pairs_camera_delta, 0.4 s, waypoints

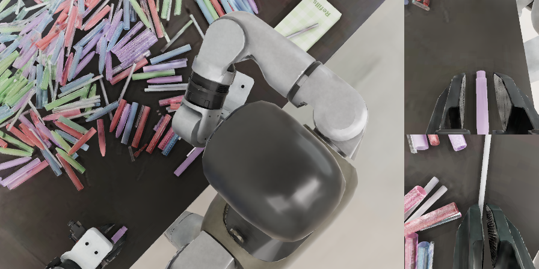R 40 -38 1065, 12 -17 98, 90 42 -4, 5. L -148 173 1013, 52 -45 72, 73 67 -12, 25. Camera 1057, 0 -16 -99

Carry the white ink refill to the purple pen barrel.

R: position x=+7 y=-1 z=-28 rotation rx=-0.8 ry=+0.9 rz=+0.9 grip=-5 | L: position x=+0 y=+0 z=+0 rotation rx=-0.1 ry=+0.0 rz=+0.0 grip=+1
